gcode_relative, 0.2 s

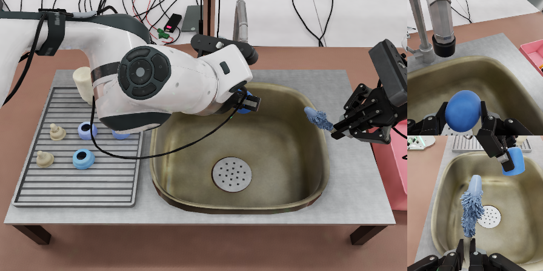R 391 -256 317, -2 61 -79, 100 5 2, 12. L 477 -67 309, 51 -45 -73, -47 -86 20, 48. Camera -1 7 873, 56 1 -83, 2 -100 0

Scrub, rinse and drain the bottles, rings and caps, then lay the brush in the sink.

T1 G91 G1 X0.5 Y-0.3 Z0.0 A-0.1 B-0.1 C-0.1 S0.0
T2 G91 G1 X27.9 Y3.9 Z-12.9 A2.5 B-6.4 C-4.4 S8.3
